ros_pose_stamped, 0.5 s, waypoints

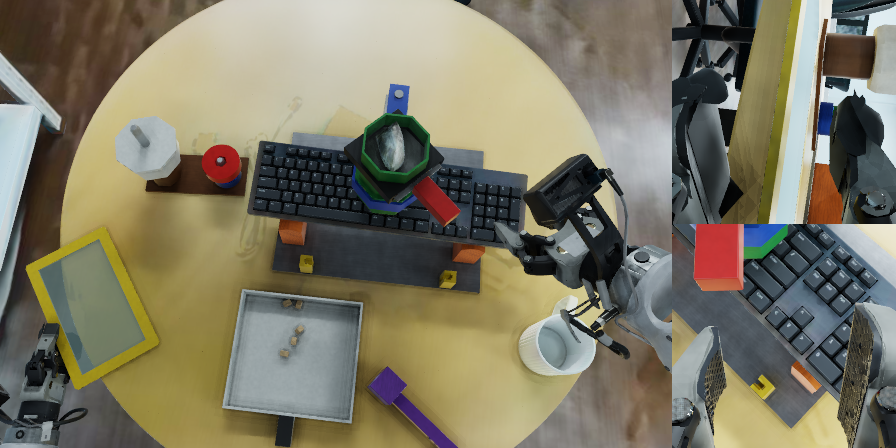R 462 -157 314, 56 60 -58, 73 -68 0, 49. L 255 501 2, 97 17 -17, 17 3 99, 38. Camera 221 22 918, 31 5 -95, 16 -99 0
right_pose: {position: {x: 0.4625, y: -0.1570, z: 0.3140}, orientation: {x: -0.814, y: -0.354, z: -0.422, w: 0.184}}
right_gripper: {position: 0.0488}
left_pose: {position: {x: 0.2545, y: 0.5011, z: 0.0024}, orientation: {x: 0.494, y: 0.585, z: 0.493, w: 0.414}}
left_gripper: {position: 0.0379}

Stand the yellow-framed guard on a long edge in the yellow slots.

right_pose: {position: {x: 0.4625, y: -0.1573, z: 0.3137}, orientation: {x: -0.814, y: -0.354, z: -0.422, w: 0.184}}
right_gripper: {position: 0.0500}
left_pose: {position: {x: 0.2563, y: 0.5000, z: 0.0028}, orientation: {x: 0.494, y: 0.582, z: 0.495, w: 0.415}}
left_gripper: {position: 0.0000}
